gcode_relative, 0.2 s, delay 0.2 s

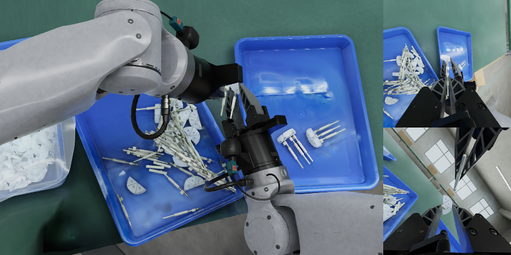R 458 -79 139, 98 20 9, 6 -64 76, 19. L 420 -47 190, 13 -48 -87, -9 -88 47, 3. Camera 105 15 887, 36 -2 -93, -5 -100 0

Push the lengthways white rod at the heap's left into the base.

T1 G91 G1 X0.0 Y0.0 Z0.0 A0.0 B0.0 C0.0 S0.0
T2 G91 G1 X-0.6 Y-2.2 Z-4.5 A0.0 B0.0 C0.0 S0.0
